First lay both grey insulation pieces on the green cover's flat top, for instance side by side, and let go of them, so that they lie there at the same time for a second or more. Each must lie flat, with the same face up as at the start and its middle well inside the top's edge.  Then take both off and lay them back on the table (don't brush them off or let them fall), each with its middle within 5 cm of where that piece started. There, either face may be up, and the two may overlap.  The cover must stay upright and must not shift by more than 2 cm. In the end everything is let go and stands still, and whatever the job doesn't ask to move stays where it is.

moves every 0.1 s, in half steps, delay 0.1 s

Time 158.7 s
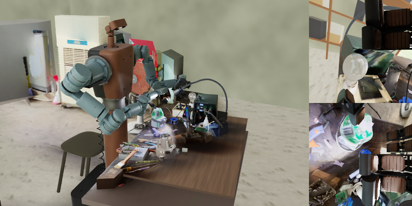C520 R506681720515599493429506430068e452656611 L556678768576560475501460408146e500671808

hold
R500504500
R500506500
R500510500
R499512498
R499510496
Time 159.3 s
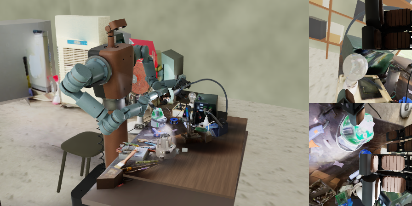C520 R505682721515599493429506430068e451657611 L556678768576560475501460408146e500671808

R499506496
R499504496501498497496
R496502495505498496500
R496504495508498497494
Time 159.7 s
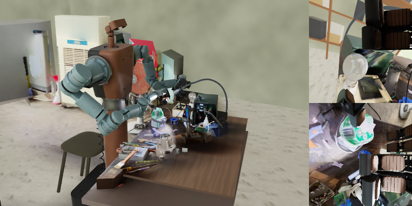C520 R505682721517598495430508429065e449658612 L556678768576560475501460408146e500671808

R496504495508498497495
R496502495508498497492
R496502495508498497494
R496504495506498498493
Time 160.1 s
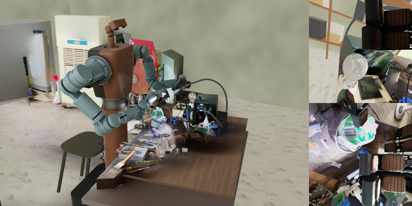C520 R504682719520598501432515428054e444662612 L556678768576560475501460408146e500671808

R496504495504498499495
R497504497501498497492
R497504499501496497494
R499502498
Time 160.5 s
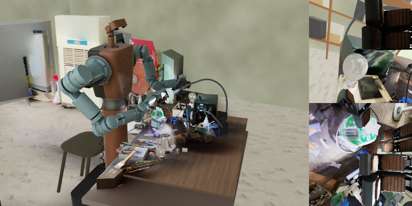C520 R503683719522597504434518427043e442664612 L556678768576560475501460408146e500671808

hold
hold
hold
R499500498504500499500
R499500496
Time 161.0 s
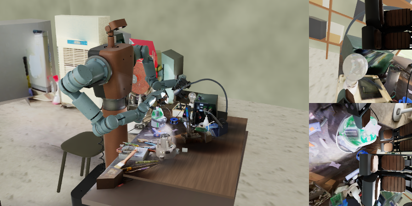C520 R503683719523597505435519427041e442664612 L556678768576560475501460408146e500671808

hold
hold
hold
hold
R500492500
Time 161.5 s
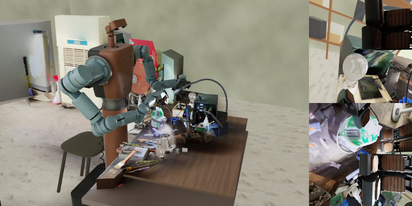C520 R503683718523597506434520427042e441664611 L556678768576560475501460408146e500671808

R500484500
R504482505484502502517
R510482509468504505517
R514484510478500499519
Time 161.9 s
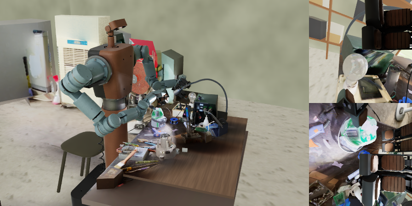C520 R504681719519598497432511427054e446661610 L556678768576560475501460408146e500671808

R514488510494500496513
R506498506499500498505
R501506502
R500506500
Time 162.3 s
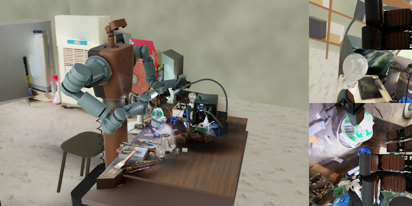C520 R506680720520597490432507427068e454654610 L556678768576560475501460408146e500671808

hold
hold
hold
R499500504500502500500
R496500508500504500500
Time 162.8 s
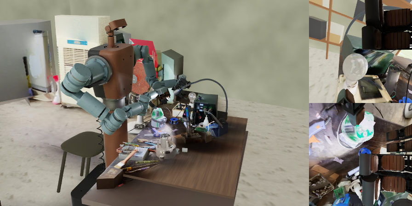C520 R506680720520597490432507427068e453654610 L556678768576560475501460408146e500671808

R498500505
hold
hold
hold
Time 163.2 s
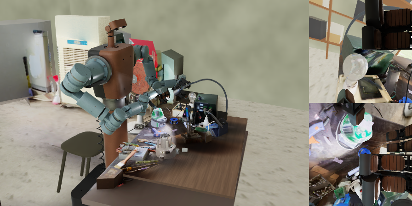C520 R506680721520597490431507428068e453655611 L556678768576560475501460408146e500671808

hold
R500502500
R498504501
R497510499
R499514498
R501510497
R499506496
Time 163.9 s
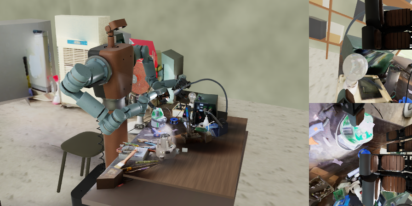C520 R505682721520598491432507428068e451656611 L556678768576560475501460408146e500671808

R497504497504498499496
R498502494506498498500
R497504492506498498493
R496504495507498495495
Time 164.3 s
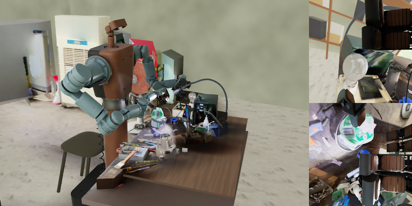C520 R504682720522597494433511427063e449659611 L556678768576560475501460408146e500671808

R496502495508498497493
R494502496508496497494
R496504495506496498492
R497506497504498499494
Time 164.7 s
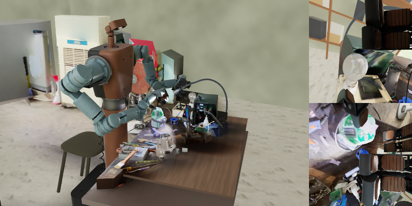C520 R504682720525597500435517426052e444662612 L556678768576560475501460408146e500671808

R499504496504498499493
R499504496504496499495
R499504498
hold
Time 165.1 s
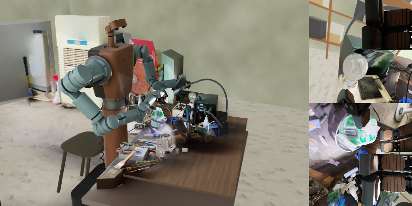C520 R503683719527596503437520425042e442664612 L556678768576560475501460408146e500671808

hold
hold
R500492500
R500484500
R507484502488504509518
